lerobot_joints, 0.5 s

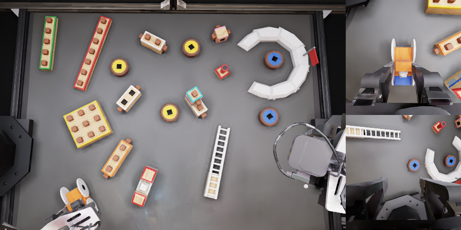R joints 16 -31 34 -20 80 30, 9 -253 223, 26 21 -94, 95 -23 21, 50. L joints -34 5 31 6 69 22, -125 232 73, 23 13 -96, 49 -87 0, 30. Camera 3 0 712, 14 0 -99, 0 -100 0
{"right_j1.pos": 16.1, "right_j2.pos": -30.8, "right_j3.pos": 34.1, "right_j4.pos": -19.7, "right_j5.pos": 80.2, "right_j6.pos": 30.2, "right_grip.pos": 88, "left_j1.pos": -34.2, "left_j2.pos": 5.3, "left_j3.pos": 30.9, "left_j4.pos": 6.4, "left_j5.pos": 68.6, "left_j6.pos": 21.9, "left_grip.pos": 53}

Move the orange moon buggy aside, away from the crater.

{"right_j1.pos": 16.1, "right_j2.pos": -30.8, "right_j3.pos": 34.1, "right_j4.pos": -19.7, "right_j5.pos": 80.2, "right_j6.pos": 30.2, "right_grip.pos": 90, "left_j1.pos": -34.0, "left_j2.pos": 5.8, "left_j3.pos": 31.6, "left_j4.pos": 6.5, "left_j5.pos": 67.1, "left_j6.pos": 21.8, "left_grip.pos": 0}
